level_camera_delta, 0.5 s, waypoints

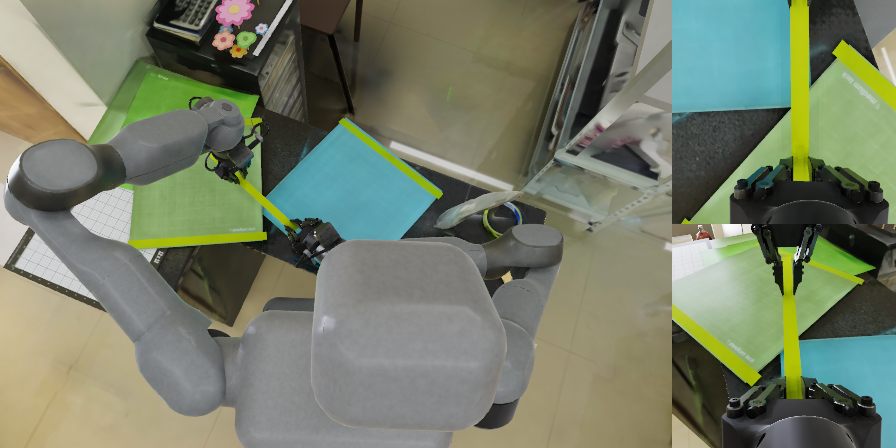R -105 1145 370, -54 67 51, 69 1 72, 18. L -230 1144 489, 1 100 0, -70 1 -72, 18. Camera 1209, 1 95 31, 100 -1 0

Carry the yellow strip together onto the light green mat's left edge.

R416500507500501500494 L419500510500501501488
